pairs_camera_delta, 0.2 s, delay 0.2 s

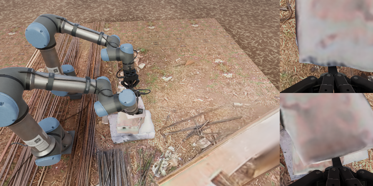R -42 126 1038, 4 35 94, 99 8 -8, 0. L -61 -16 1163, 5 82 56, -97 17 -16, 0. Camera 1145, 0 -67 -74

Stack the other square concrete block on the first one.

R: position x=-7 y=+44 z=+3 rotation rx=+0.5 ry=+0.0 rz=-0.3 | L: position x=-4 y=+48 z=-2 rotation rx=-0.6 ry=+0.5 rz=-0.1 grip=-1
